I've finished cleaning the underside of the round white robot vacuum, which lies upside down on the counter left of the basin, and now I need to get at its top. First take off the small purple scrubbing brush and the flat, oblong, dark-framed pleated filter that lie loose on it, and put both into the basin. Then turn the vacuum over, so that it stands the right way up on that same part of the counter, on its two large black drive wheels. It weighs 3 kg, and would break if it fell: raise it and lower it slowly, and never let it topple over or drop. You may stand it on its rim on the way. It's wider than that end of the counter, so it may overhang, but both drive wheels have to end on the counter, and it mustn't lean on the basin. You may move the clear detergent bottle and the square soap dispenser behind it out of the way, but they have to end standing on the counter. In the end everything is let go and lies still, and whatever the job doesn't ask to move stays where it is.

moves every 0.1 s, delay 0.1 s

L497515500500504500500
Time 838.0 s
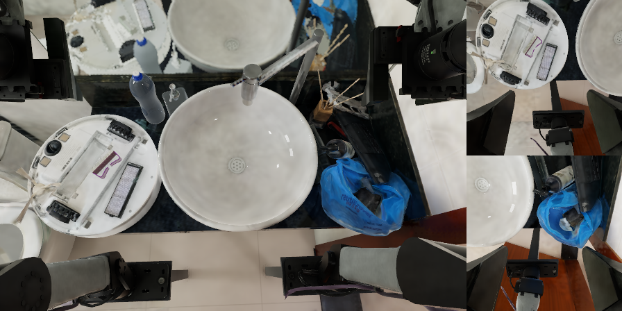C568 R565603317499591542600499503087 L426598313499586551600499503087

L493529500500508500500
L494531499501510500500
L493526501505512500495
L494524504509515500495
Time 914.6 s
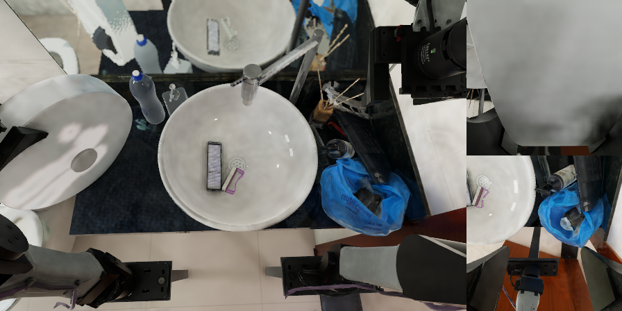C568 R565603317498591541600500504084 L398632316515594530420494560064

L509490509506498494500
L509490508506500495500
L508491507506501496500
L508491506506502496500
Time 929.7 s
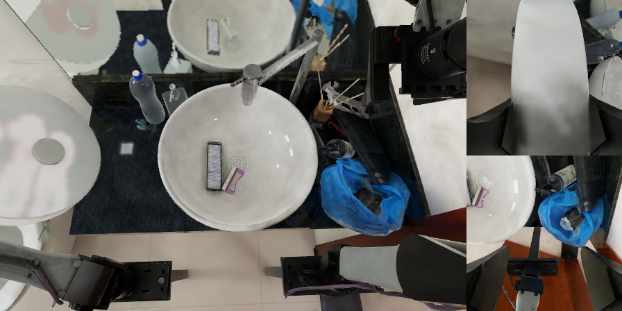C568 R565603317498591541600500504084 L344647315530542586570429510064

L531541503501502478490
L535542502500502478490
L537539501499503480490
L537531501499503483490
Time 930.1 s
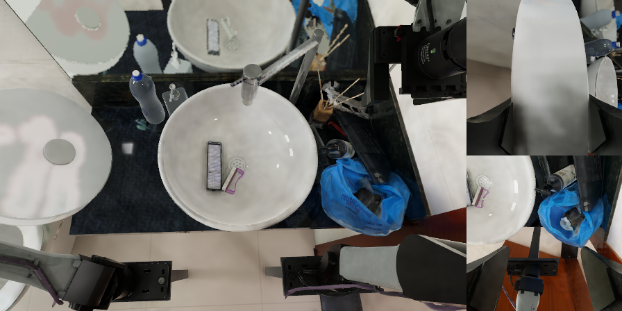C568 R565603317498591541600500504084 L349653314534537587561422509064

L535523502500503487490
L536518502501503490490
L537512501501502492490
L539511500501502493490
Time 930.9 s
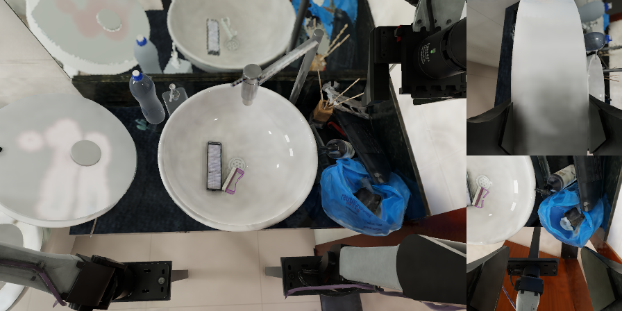C568 R565603317498591541600500504084 L364659312535531588554416508064

L544520497499500489490
L542521497499500488490
L541522496498500488490
L540523496498500487490
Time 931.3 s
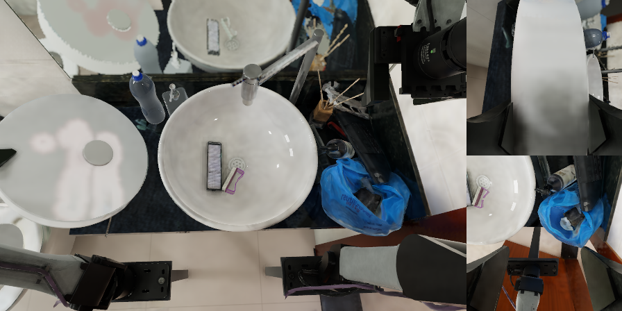C568 R565603317498591541600500504084 L370660311533529590553415508064

L541523495498500487490
L539523495498500487490
L538524495498500487490
L533524495498500487490
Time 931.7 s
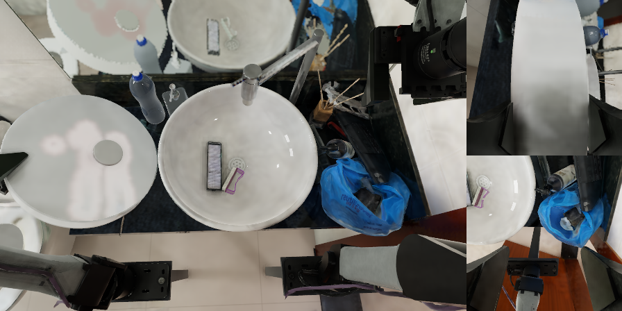C568 R565603317498591541600500504084 L376661309531528591550414509064

L529524495498500487490
L523525495499501487490
L519526495499501487490
L516528495500502485490
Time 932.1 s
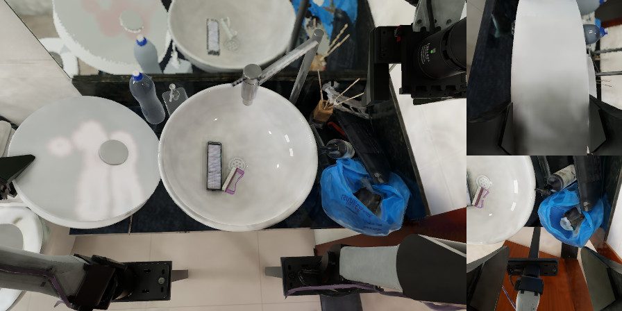C568 R565603317498591541600500504084 L379663309531527591547412510064

L514532494500502484490
L512535494500501482490
L512536493500501482490
L513536494501502482490
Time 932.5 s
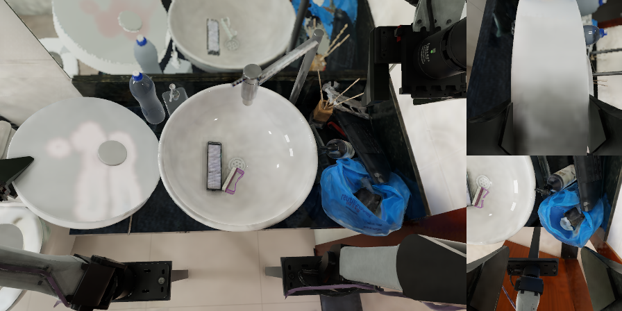C568 R565603317498591541600500504084 L377665308532525592543410509064

L514536494501502482490
L515536494501502482490
L515535493501502483490
L514535494501502483490
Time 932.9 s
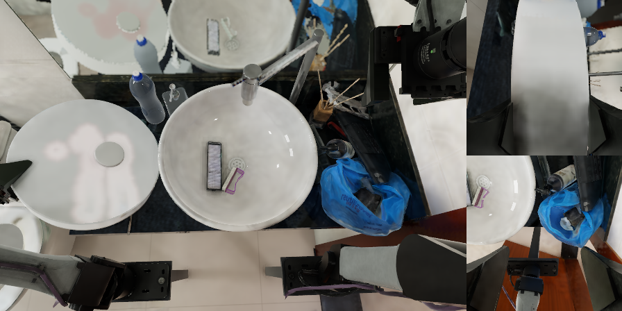C568 R565603317498591541600500504084 L374670308534520592536407507064

L514534494501501484490
L515530493500501485490
L516528493500501486490
L515527494500501487490
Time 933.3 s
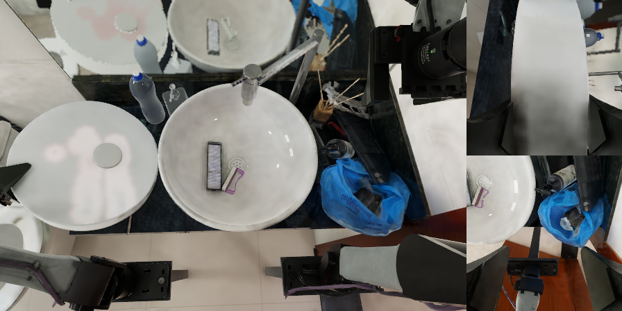C568 R565603317498591541600500504084 L372674308536517592531405505064

L515527494500501486490
L515527494500501486490
L515526493500501486490
L517524493500501487490
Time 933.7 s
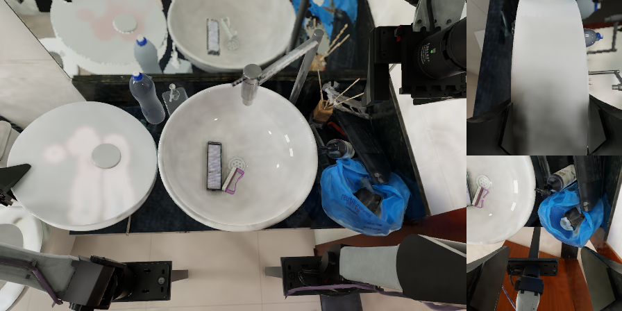C568 R565603317498591541600500504084 L371676308537514592528404504064

L517523492499500487490
L518521492499500487490
L518521493499500488490
L518521493498500488490
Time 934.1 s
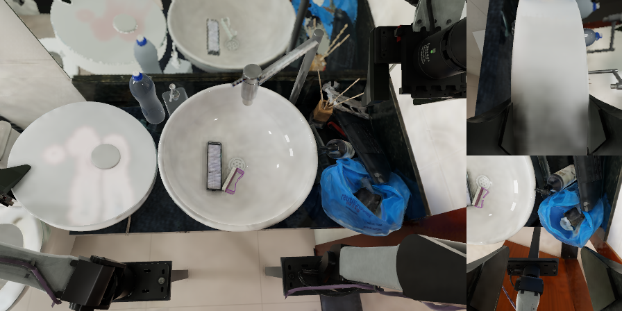C568 R565603317498591541600500504084 L370677308538513592527404502064

L519521493498500488490
L519521493498500487490
L519521493498500487490
L518520493498500488490
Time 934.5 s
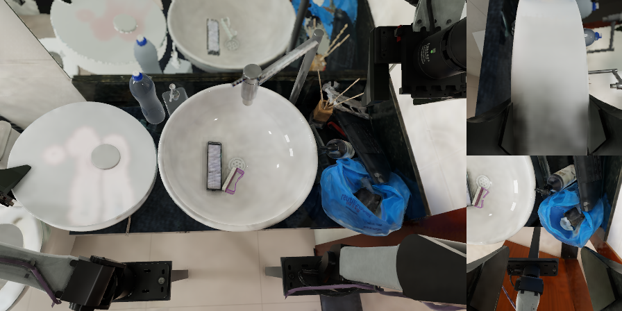C568 R565603317498591541600500504084 L370677307537512592527404502064

L518517495497501489490
L518512497496503491490
L518511497495504492490
L517510497495505492490
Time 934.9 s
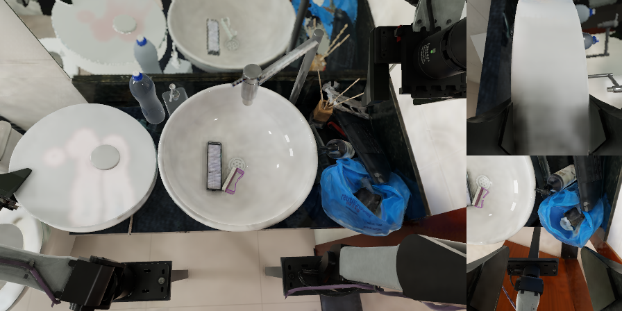C568 R565603317498591541600500504084 L370679307534508594523403500064

L516509496495505493490
L514507495495505494490
L510503494495504496490
L508502494495504497490
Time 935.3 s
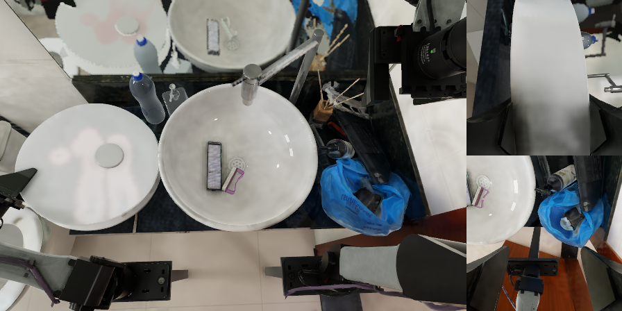C568 R565603317498591541600500504084 L373681307535507594520402500065

L508503494495504497490
L507502494495504497490
L507502494495504497490
L506502494495504497490
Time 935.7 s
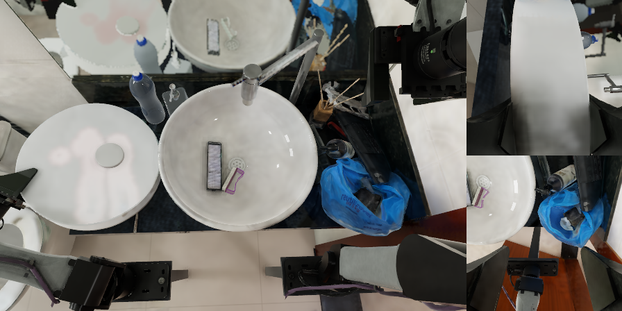C568 R565603317498591541600500504084 L373681307535507594520402500065

L506502495495504497490
L504501495496503498490
L502501497497502499490
L502501497497502499490
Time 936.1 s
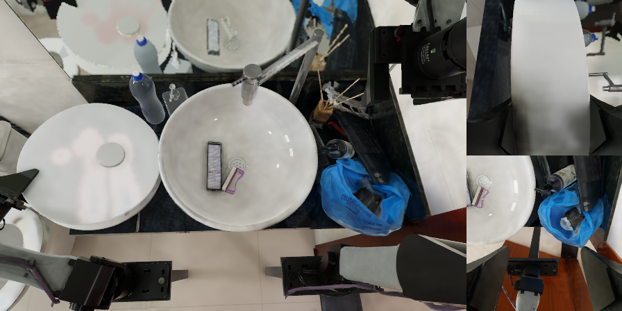C568 R565603317498591541600500504084 L374681307536507593518402501065

L502501497498502499490
L500500498
L500500498
hold
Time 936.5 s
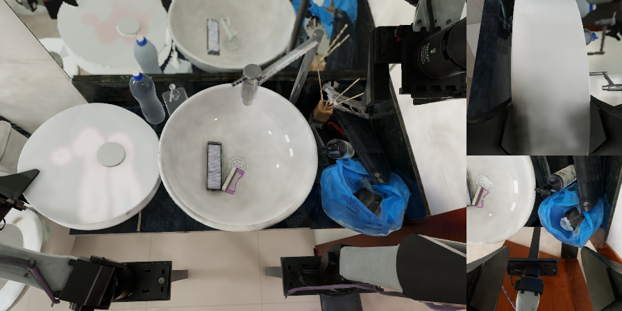C568 R565603317498591541600500504084 L374681307537508593517402502065

L500500499499501500524
L500501499499501500524
L499501500500500501521
L490502506506496508500
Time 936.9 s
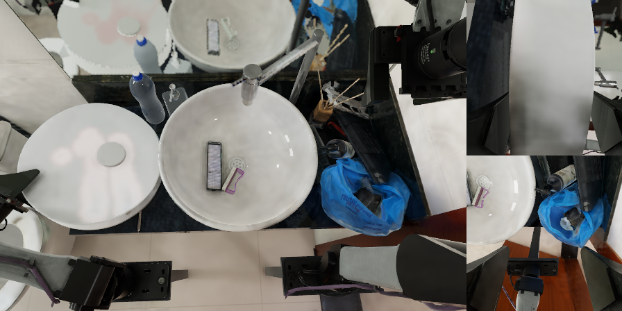C568 R565603317498591541600500504084 L378681304544512589508401510087

L487502508509494511500
L487502508509494511500
L487502508508494511500
L481501500508491509500
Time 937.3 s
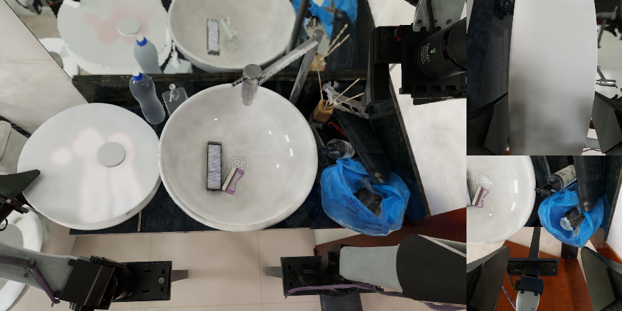C568 R565603317498591541600500504084 L378681304543512589510401508087

L476498490506489507500
L471494479504486505500
L467492470503484504500
L468490468503484504500
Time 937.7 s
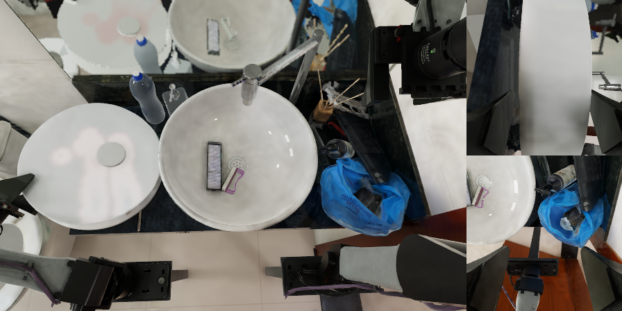C568 R565603317498591541600500504084 L373682301535511593513401507087

L472488472502486504500
L477486477502488503500
L484486486502492503500
L486488489502493502500
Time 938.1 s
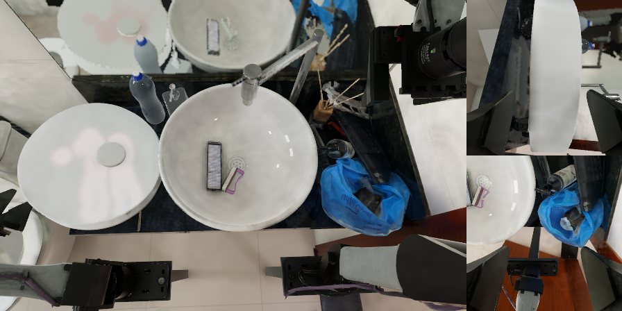C568 R565603317498591541600500504084 L365681291521511597514401508087

L488489490502493501500
L487488489502493501500
L487487489502493501500
L488487490502494501500
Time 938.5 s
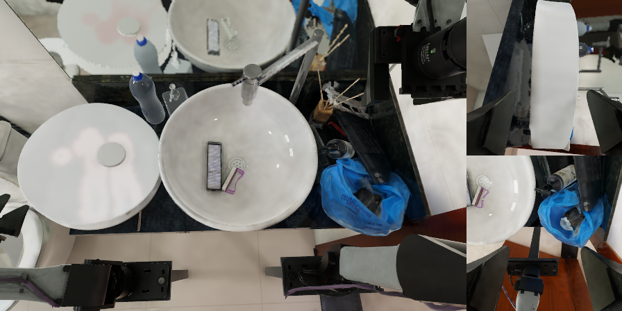C568 R565603317498591541600500504084 L363680288518511598515401508087

L489486491502494501500
L489486491501494501500
L488486491501494501500
L489487494501495501500
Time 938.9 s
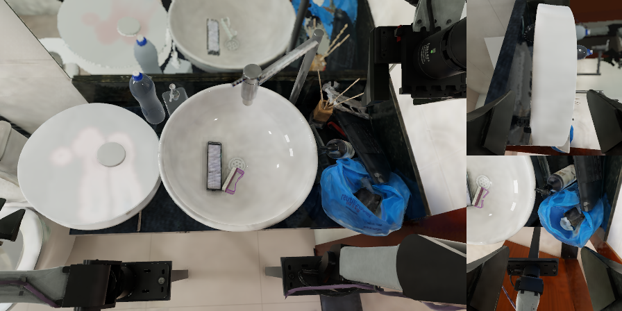C568 R565603317498591541600500504084 L362680286515511598515401509087

L491490496501496501500
L493492498501497500500
L493492498501497501500
L493492498502497501500
L493492498501497501500
L494492499501497500500
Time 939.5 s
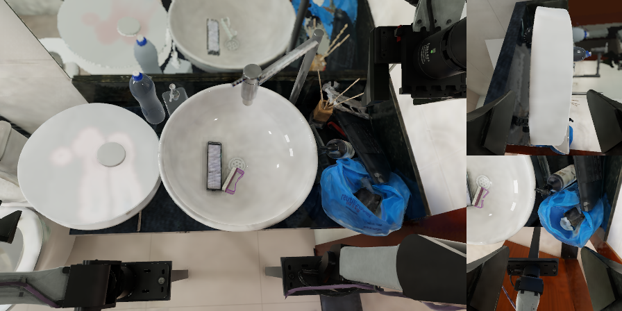C568 R565603317498591541600500504084 L361679285513511599515401509087

L495493499
L497496500
hold
hold
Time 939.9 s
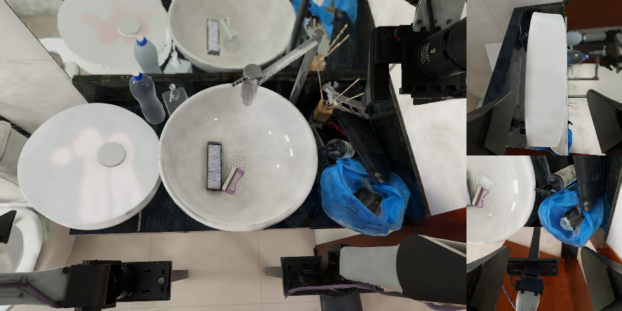C568 R565603317498591541600500504084 L359676284511510599515401508087

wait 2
L500502500
L501502500
L500502500
hold
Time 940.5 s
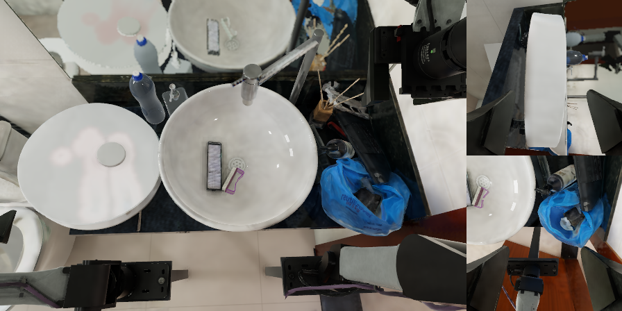C568 R565603317498591541600500504084 L359676284510510599515401508087

hold
hold
hold
hold
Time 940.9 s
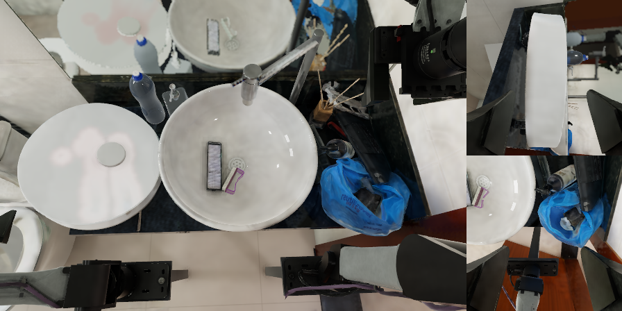C568 R565603317498591541600500504084 L359676284510510599515401508087

hold
hold
hold
hold
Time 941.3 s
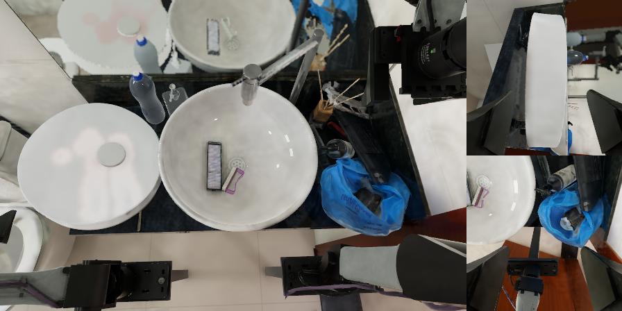C568 R565603317498591541600500504084 L359676284510510599515401508087

hold
hold
hold
hold
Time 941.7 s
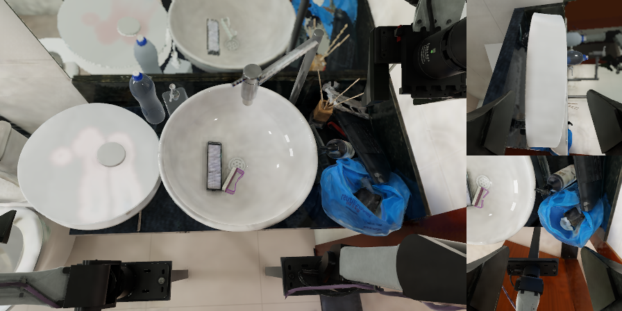C568 R565603317498591541600500504084 L359676284510510599515401508087

done
